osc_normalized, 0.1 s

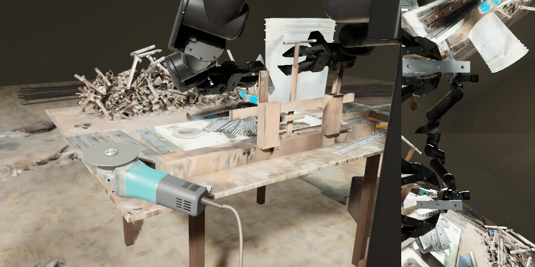R 384 -167 237, 20 98 -5, 56 -16 -81, 47. L 383 -83 203, 7 -100 0, -60 -4 80, 30. Camera -516 678 350, 83 -48 -29, -51 -86 0

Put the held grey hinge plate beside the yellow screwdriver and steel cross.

[0.003, 0.014, 0.000, 0.012, 0.008, 0.011, 0.03, -0.018, -0.019, 0.013, -0.072, 0.023, 0.002, 0.62]
